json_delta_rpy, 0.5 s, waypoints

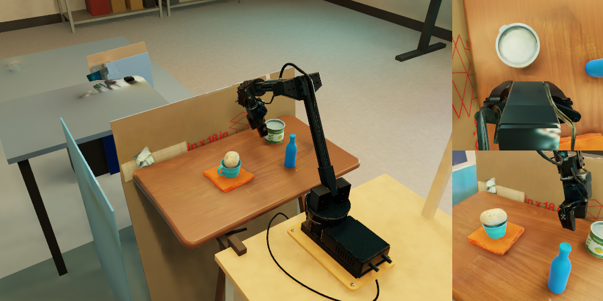R 388 -89 63, -5 -32 -94, -99 13 1, 46. Camera -459 573 735, 69 -44 -58, -54 -84 0

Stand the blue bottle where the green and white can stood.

{"arm": {"position": {"x": -127.0, "y": -15.8, "z": 80.2}, "rotation": {"roll": 30.4, "pitch": -4.2, "yaw": -4.4}, "grip": 0.66}}
